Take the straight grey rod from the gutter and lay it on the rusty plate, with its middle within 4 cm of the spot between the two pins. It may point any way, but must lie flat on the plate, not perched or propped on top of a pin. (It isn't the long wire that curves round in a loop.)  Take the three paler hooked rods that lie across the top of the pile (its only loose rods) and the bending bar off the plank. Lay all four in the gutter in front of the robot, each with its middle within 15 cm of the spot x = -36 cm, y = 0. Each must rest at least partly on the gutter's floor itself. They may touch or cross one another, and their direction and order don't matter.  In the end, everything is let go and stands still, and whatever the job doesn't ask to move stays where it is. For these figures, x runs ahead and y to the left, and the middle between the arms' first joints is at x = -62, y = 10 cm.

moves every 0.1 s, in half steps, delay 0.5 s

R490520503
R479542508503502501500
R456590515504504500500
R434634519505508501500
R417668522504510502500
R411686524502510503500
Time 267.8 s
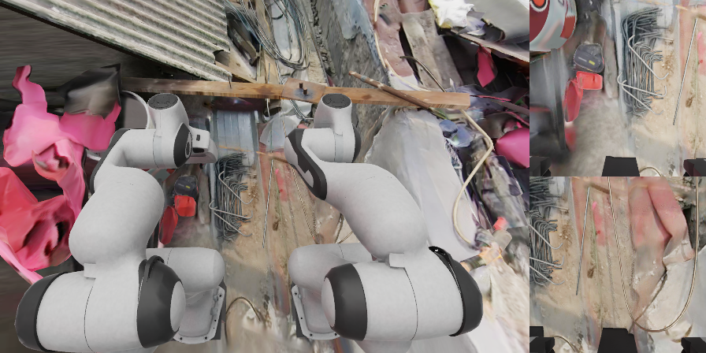C560 R544705379500600498600500506077e549617266 L439704377499600500600501503078e444617262

R411690526502512503500
R412692528502512503500
R411692531502512503500
R409694532502512503500
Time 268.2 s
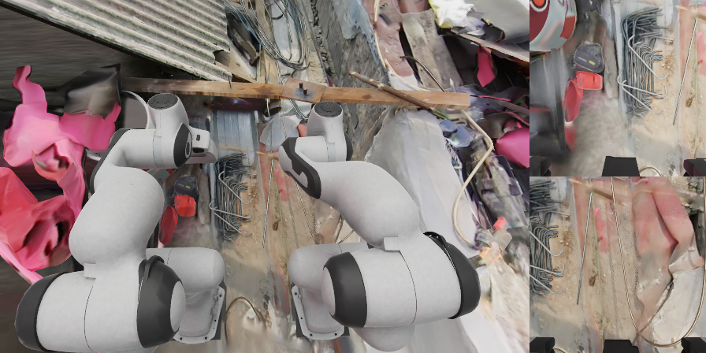C560 R539715382500600503600500505077e549615273 L439704377499600500600501503078e444617262

R413696534502512503500
R415702538501512506500
R430710538502512503500
R442716540503512501500
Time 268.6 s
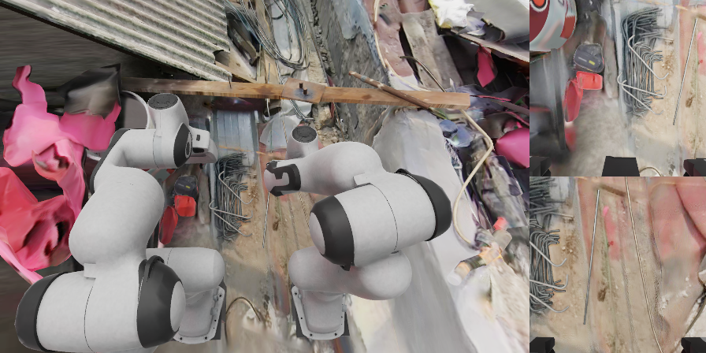C560 R527740385500600508600500501077e545612298 L439704377499600500600501503078e444617262

R453718538504510500500
R464720536506508499500
R479700534509508499500
R488682531509510499500
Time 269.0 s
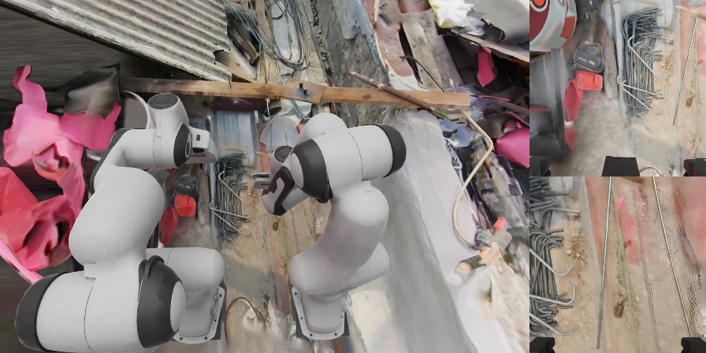C560 R514764388498599511600503497077e537621331 L439704377499600500600501503078e444617262

R497640525507508500500
R499606522506506499500
R500564519504506500500
R500534516504506500500
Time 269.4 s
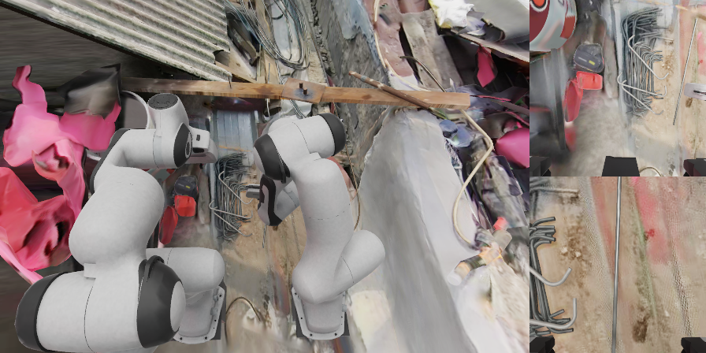C560 R506792392497599513600504493077e519642353 L439704377499600500600501503078e444617262

R500514512504504500500
R500506507
R502506503
R504506502
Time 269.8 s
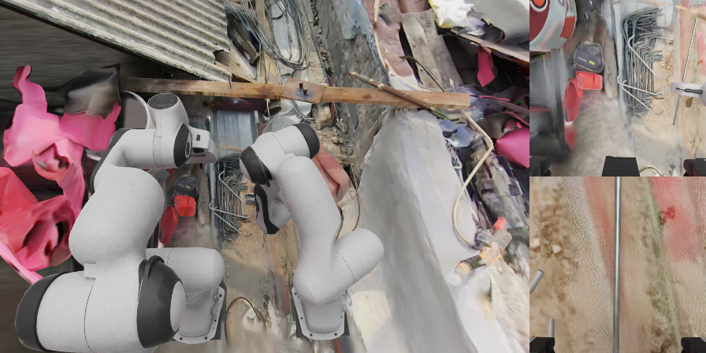C560 R505812394497599515600504491077e510662362 L439704377499600500600501503078e444617262

R503506501
R503506501
R502506499
hold
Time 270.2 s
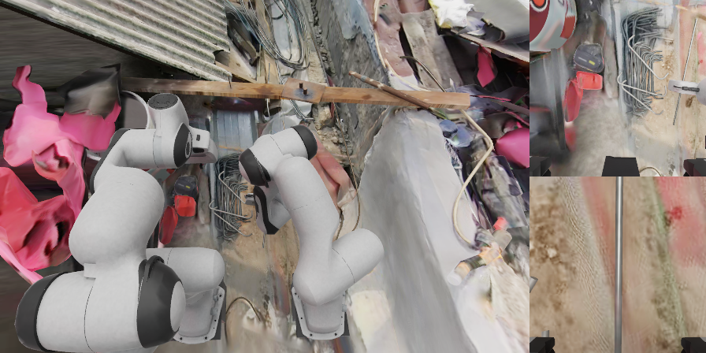C560 R505814395497599516599504491077e509665363 L439704377499600500600501503078e444617262

hold
hold
hold
hold
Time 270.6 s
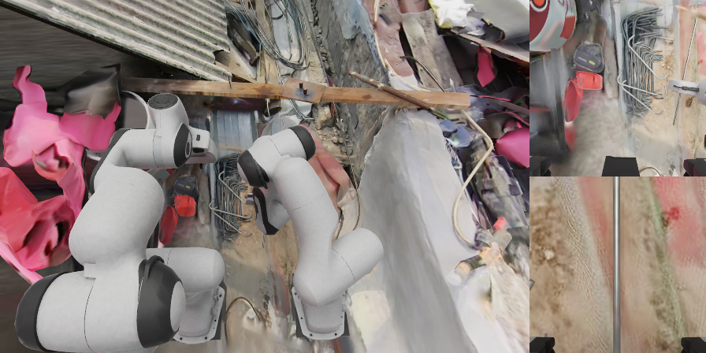C560 R505814395498599517599504489077e508666363 L439704377499600500600501503078e444617262

R499516510500500500460
R499532522500500500460
R498554527500500500466
R498572532500500500488
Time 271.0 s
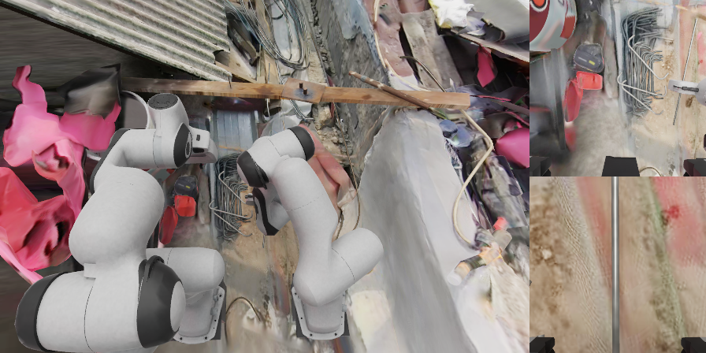C560 R505815395498599517599504489077e508667363 L439704377499600500600501503078e444617262

R501570525498500501509
R500562519
R498544513
R495528508
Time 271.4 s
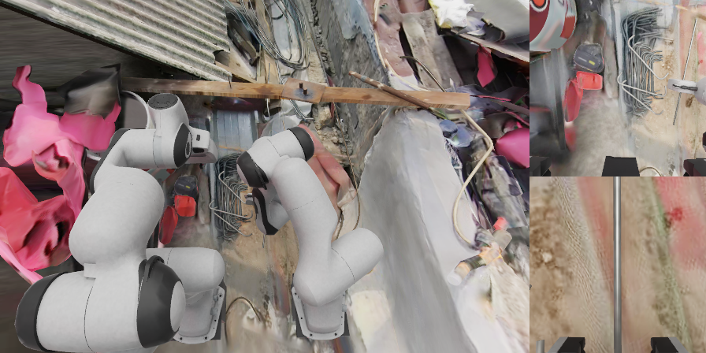C560 R505816397498598517599504489030e508668363 L439704377499600500600501503078e444617262

R493518504
R492512502
R493508500
R495506499
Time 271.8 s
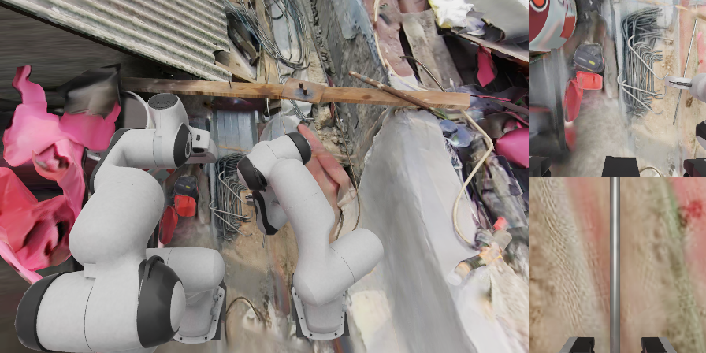C560 R505825400499598518599503489029e507676365 L439704377499600500600501503078e444617262

R495504499
R495504499
R495504499
R495504499
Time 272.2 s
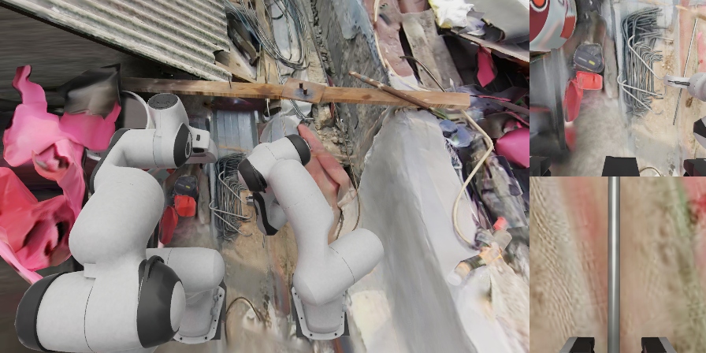C560 R505828401499598518599503490029e507679366 L439704377499600500600501503078e444617262

R495504499497500502472
R495504499497500502472
R497504499497500502487
R499504498497500502493
R499504498498500501493
R499504498497500499493
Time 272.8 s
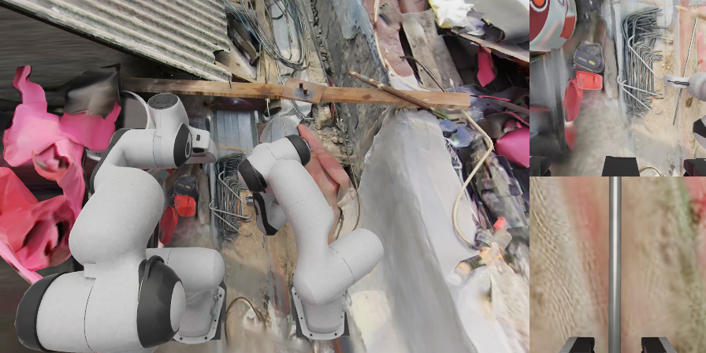C560 R505828401498598518599503490021e507680366 L439704377499600500600501503078e444617262

R499504498
R499504498
R500504500
R500504500
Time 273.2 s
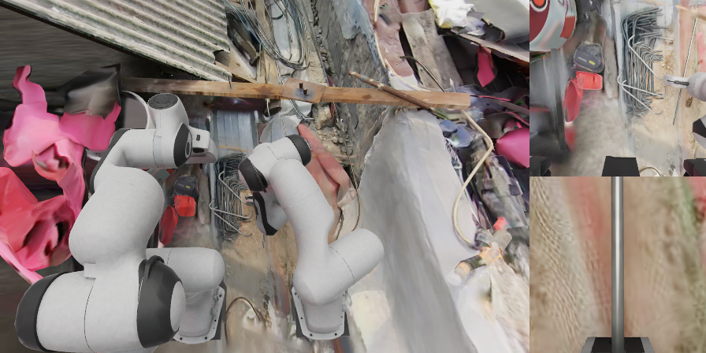C560 R504828401498598518599504489007e508680366 L439704377499600500600501503078e444617262

R499504498
R500504500
R499504498
R499504498
R500504500
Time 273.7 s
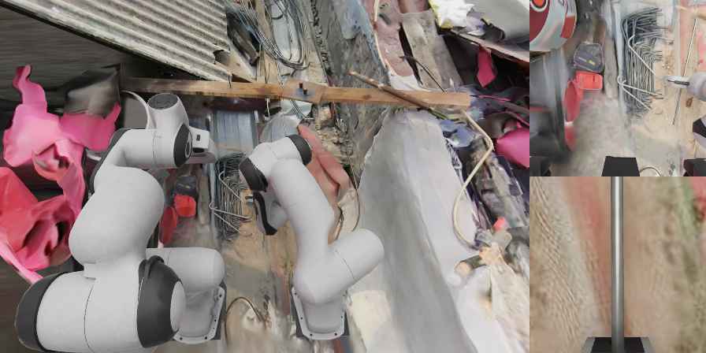C560 R504828401497598518599505489007e508679366 L439704377499600500600501503078e444617262

R500504500
R500504500
R499504498
R500504500
R501482497
R501460495
R503408489
R504358484
R513310478497502499493
R521280473496504498493
R537268468495522499493
R549266465493540497493
R560272461492554498493
R564278459493562500493
R566282458494566501493
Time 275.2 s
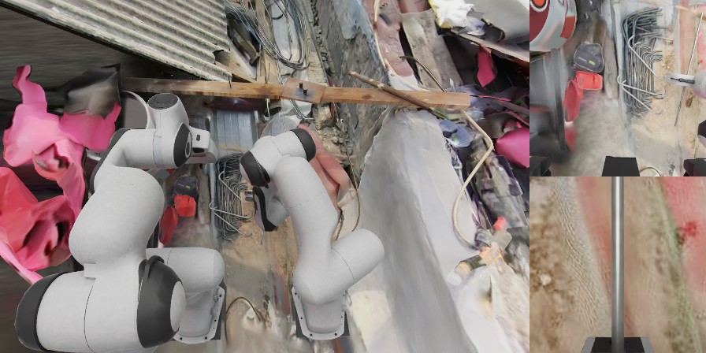C560 R504815402497598518599505488007e511667364 L439704377499600500600501503078e444617262

R566286458494566501493
R559292455493568504493
R554296453494568506493
R549300454495568508493
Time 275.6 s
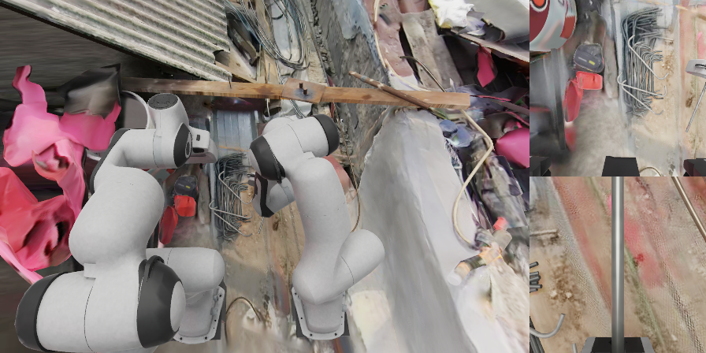C560 R509787403502599516595504470007e519641351 L439704377499600500600501503078e444617262

R550304455495568508493
R544304461497564507493
R541306471499562505493
R533304482499542503493
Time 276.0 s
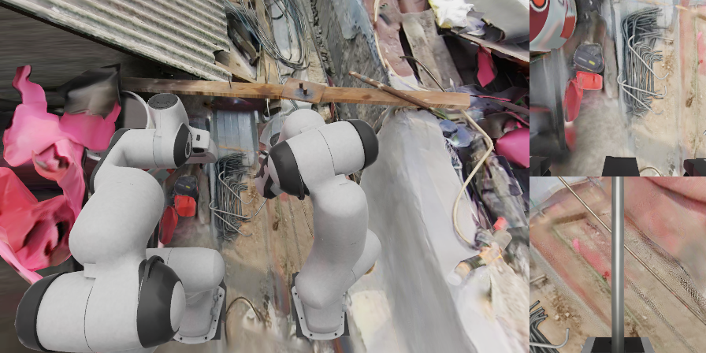C560 R520759404509599512580500440007e532621329 L439704377499600500600501503078e444617262

R527306491503522501493
R518310499502506499493
R511314503
R505320516501496497493
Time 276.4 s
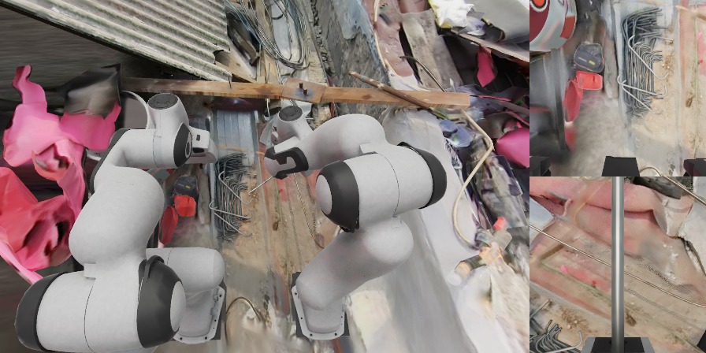C560 R527731401510599505556499417007e551612308 L439704377499600500600501503078e444617262

R502324529501492497493
R498354569500492500493
R496384608498494501493
R493442647495496499493
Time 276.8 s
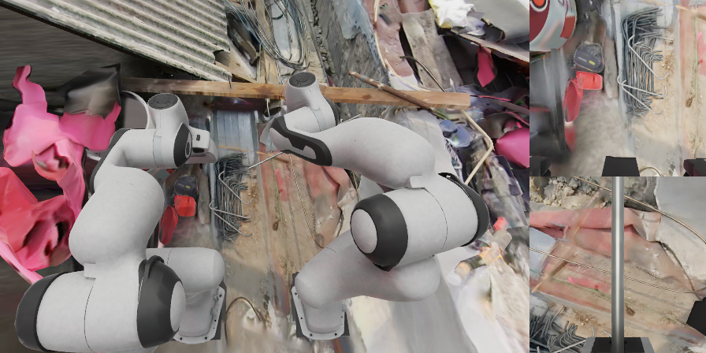C560 R531702402509600504545500411007e562613293 L439704377499600500600501503078e444617262

R492492678493498497493
R493536692491500494493
R493558696493500493493
R497570673496500493493
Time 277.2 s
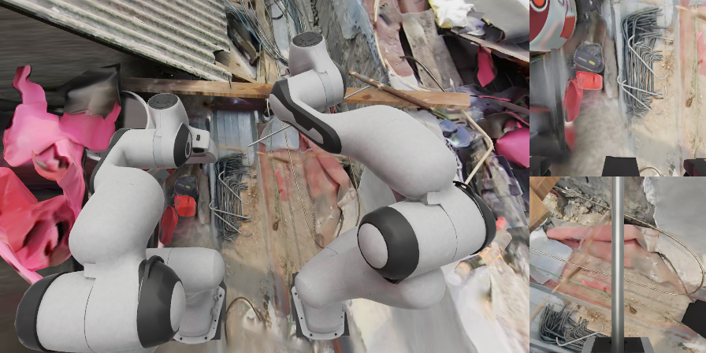C560 R531676408509599507548502412007e563613291 L439704377499600500600501503078e444617262

R501574647500500493493
R505560605
R507542573
R507514542
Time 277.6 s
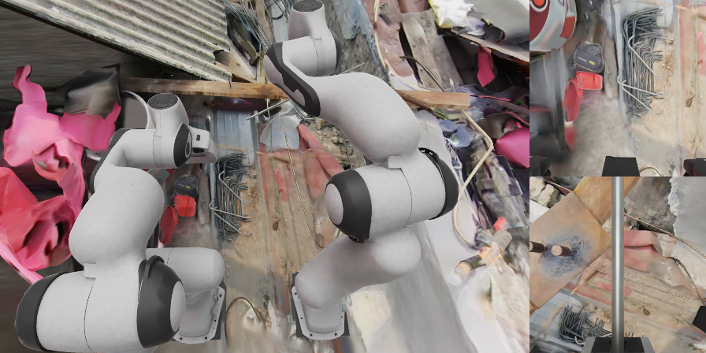C560 R529672429507600505549501413007e551612308 L439704377499600500600501503078e444617262

R510496524
R510486513
R510484508
R510488505
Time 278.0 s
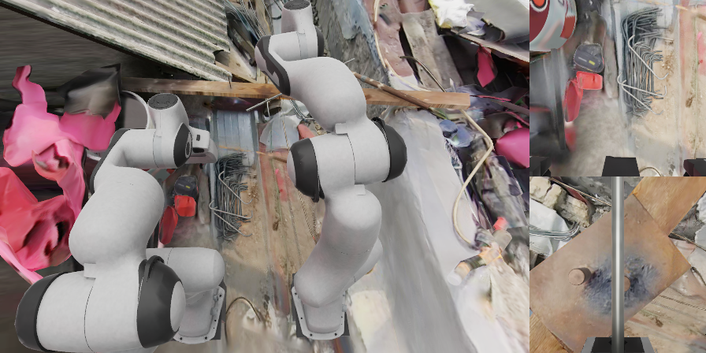C560 R528684448510600503549498413007e538618327 L439704377499600500600501503078e444617262

R509490504
R508492502
R504496500
hold
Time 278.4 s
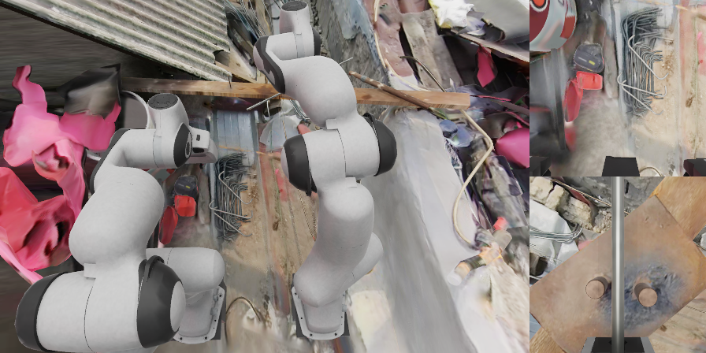C560 R528686451510599503549498413007e536620331 L439704377499600500600501503078e444617262

R496498498
R495500496
R498500497
R500500496
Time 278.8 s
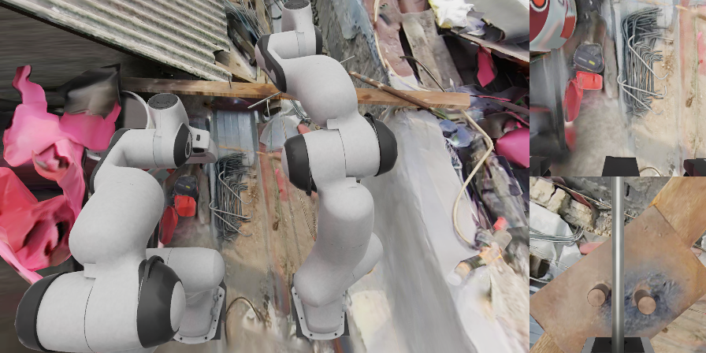C560 R529685452510599504549499413007e536620331 L439704377499600500600501503078e444617262

R502500496
R502500496
R502500496
R500502496
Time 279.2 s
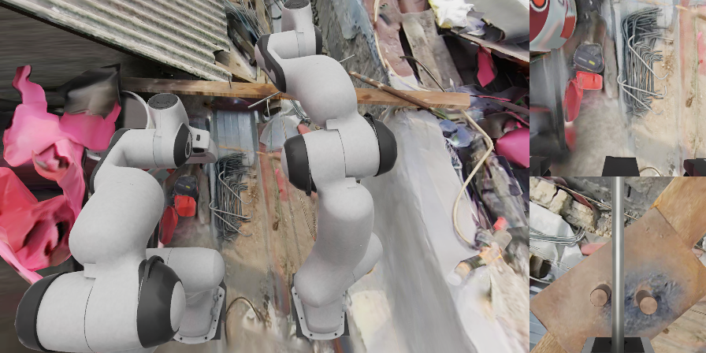C560 R529685452510599505549499413007e536620331 L439704377499600500600501503078e444617262

R500502496
R500502496
hold
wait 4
R503512501
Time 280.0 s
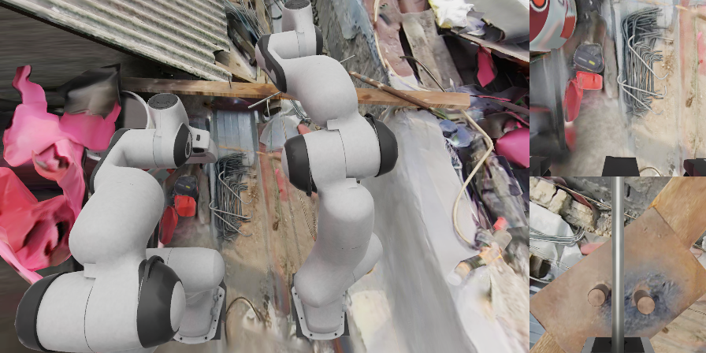C560 R529685452510599505549499413007e536620331 L439704377499600500600501503078e444617262

R507522500
R506534499
R504542500
R505538501
R504532502
R500522504
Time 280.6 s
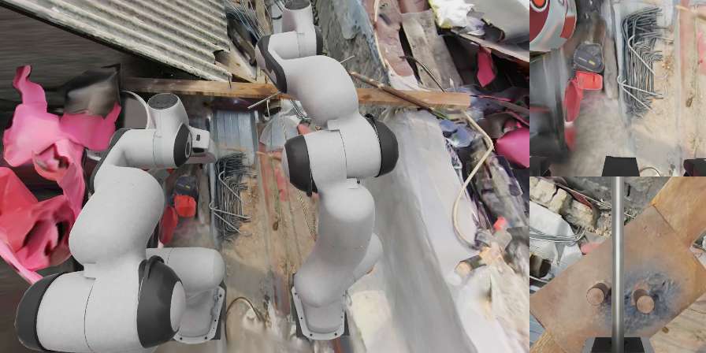C560 R529685452510599505549499413007e536619330 L439704377499600500600501503078e444617262

R501516506
R500512507
R500512507
R500510507
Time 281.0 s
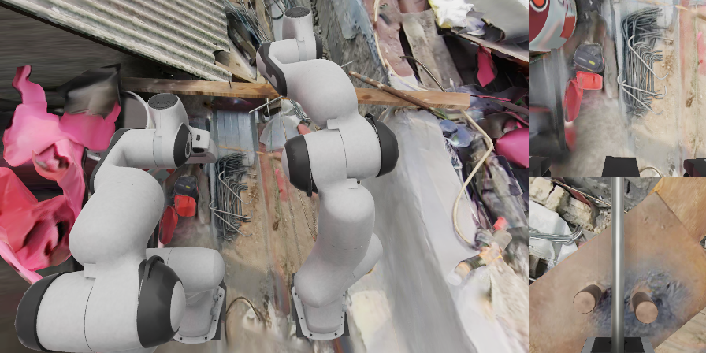C560 R530690451510599505549499413007e536619330 L439704377499600500600501503078e444617262

R498510508
R498508508
R498506508
R498506508498500501519
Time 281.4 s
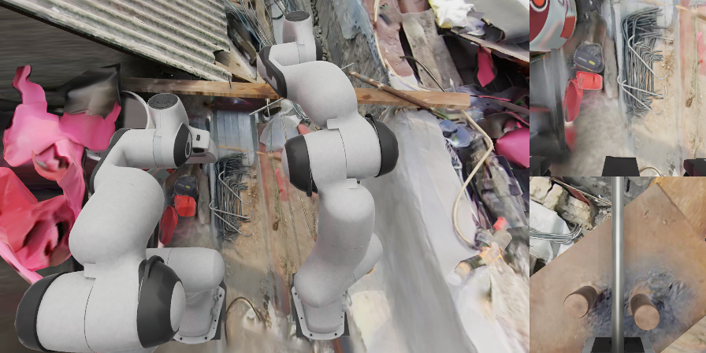C560 R530692451510599505549500413007e536619330 L439704377499600500600501503078e444617262

R498506508498500501519
R498506508498500501518
R501506509
R502504508
R502502508
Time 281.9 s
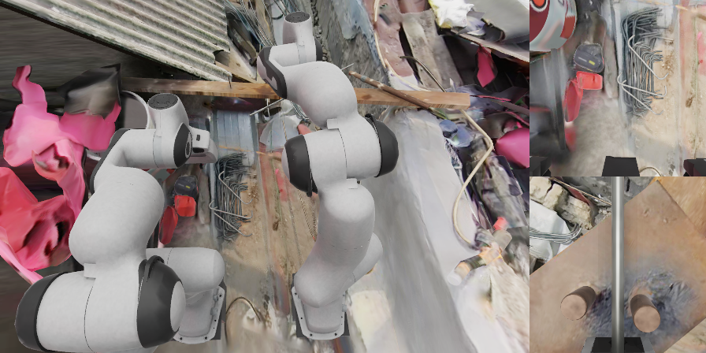C560 R530693451510599505549500413007e536619330 L439704377499600500600501503078e444617262

R502500508
R500498504
hold
hold
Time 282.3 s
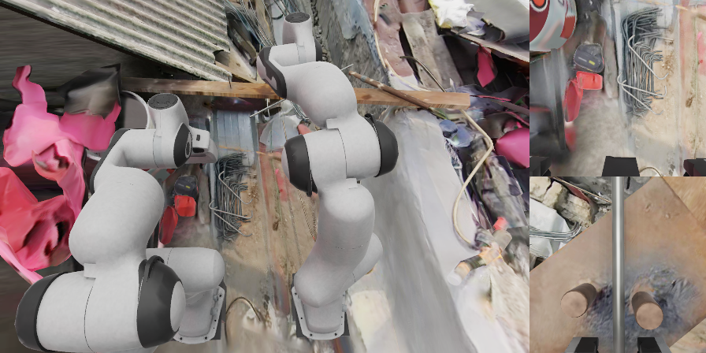C560 R529694451509599505549500413024e536620331 L439704377499600500600501503078e444617262

hold
R500498496
R500498496
R500500496
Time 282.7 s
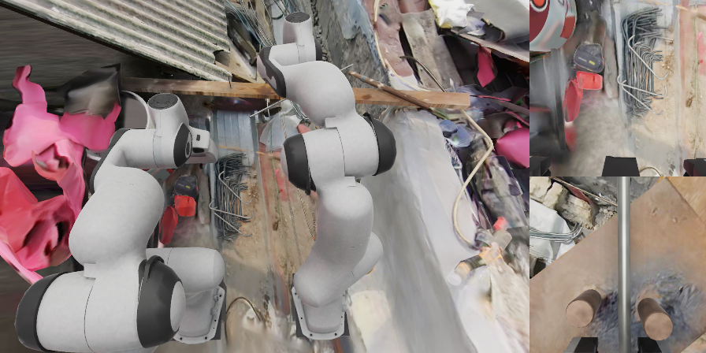C560 R530694452509599505549500413024e536620332 L439704377499600500600501503078e444617262

R500500496
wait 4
R502478499
R504456500
R521412499502500499506
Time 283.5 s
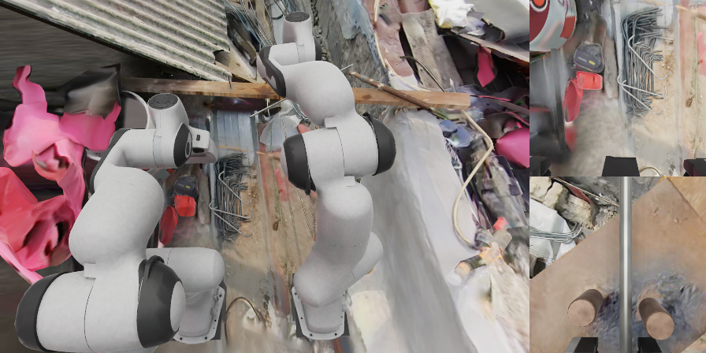C560 R530694452509599504549499413024e536620332 L439704377499600500600501503078e444617262

R538374498502500499506
R580376493503522505506
R618392489505546509500
R652434485506566513505
R670470483505578516500
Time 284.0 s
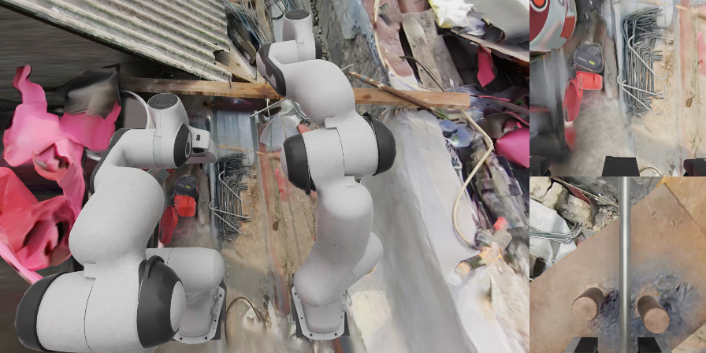C560 R530691452509600504549499413025e536620332 L439704377499600500600501503078e444617262

R673492484504582518506
R672502482504584518500
R667504482504586518505
R667506482504586518500
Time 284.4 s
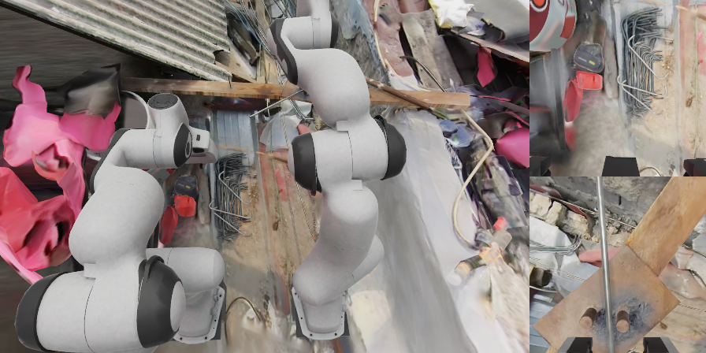C560 R540674452507600504539502408031e540619329 L439704377499600500600501503078e444617262

R664506484503586517505
R664506489505584516500
R645506496503576512500
R628504502502568511500
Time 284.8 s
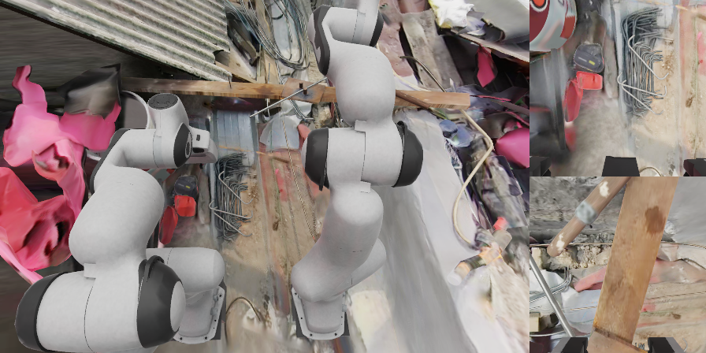C560 R567670450499600506502506400037e546618329 L439704377499600500600501503078e444617262

R593504507501552506500
R566504509499540503500
R537504510498526501500
R518502510497518499500
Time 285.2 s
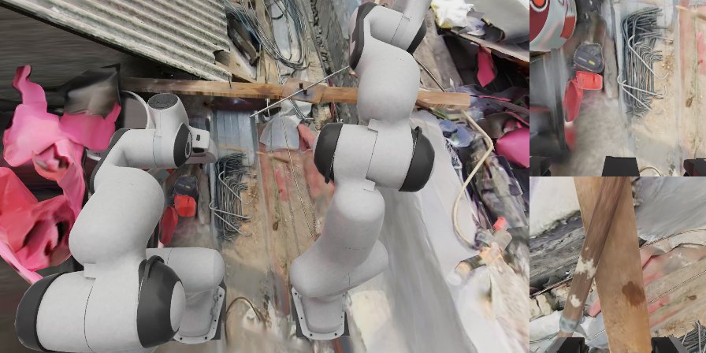C560 R593670446491599510462506408041e551618329 L439704377499600500600501503078e444617262

R510502508496512498500
R508502505496510498500
R508502502496510498500
R510502501499510498500
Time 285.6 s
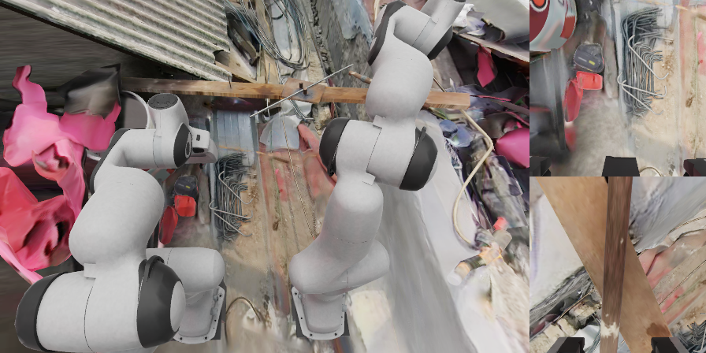C560 R607670445489598514442505419041e554620332 L439704377499600500600501503078e444617262

R510502501499508498500
R505502501
hold
hold
